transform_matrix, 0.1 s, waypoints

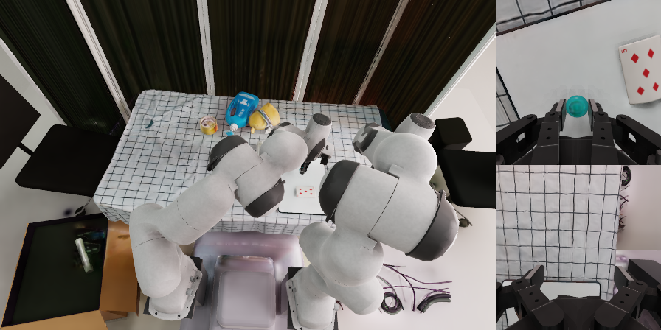R 369 -462 209, 0 -1 -100, -100 -5 0, 85. L 494 -221 50, 0 2 -100, -97 23 0, 27. Camera -200 -8 1108, 54 3 -84, 9 -100 2
right matrix: 0.050 -0.999 0.000 0.369 -0.999 -0.050 -0.005 -0.462 0.005 0.000 -1.000 0.209; gripper: 0.085
left matrix: -0.233 -0.972 -0.001 0.494 -0.972 0.233 0.016 -0.221 -0.015 0.004 -1.000 0.050; gripper: 0.027

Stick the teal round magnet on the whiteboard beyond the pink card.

right matrix: 0.048 -0.999 0.000 0.368 -0.999 -0.048 -0.005 -0.463 0.005 0.000 -1.000 0.209
left matrix: -0.213 -0.977 -0.003 0.495 -0.977 0.213 0.001 -0.235 0.000 0.003 -1.000 0.031; gripper: 0.055
